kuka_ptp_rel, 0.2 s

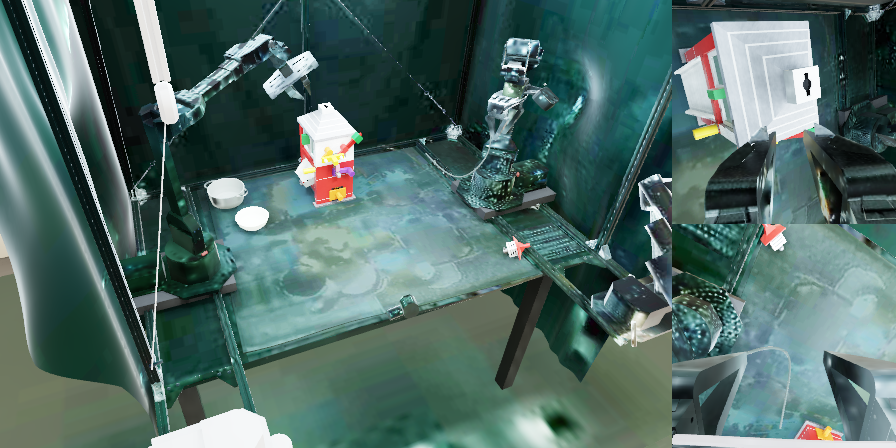R joints 44 -33 12 3 104 -71, -136 -331 344, -10 2 -99, -44 89 7, 54. L joints 31 -3 -11 -2 66 -60, 222 68 366, 27 -55 -79, -9 -83 54, 20. Camera -1021 484 936, 73 -30 -62, -38 -93 0

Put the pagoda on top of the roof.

R: PTP_REL {A1 5.78, A2 0.02, A3 4.25, A4 -1.42, A5 -3.74, A6 1.22}
R: GRIP(55.0)
L: GRIP(20.7)
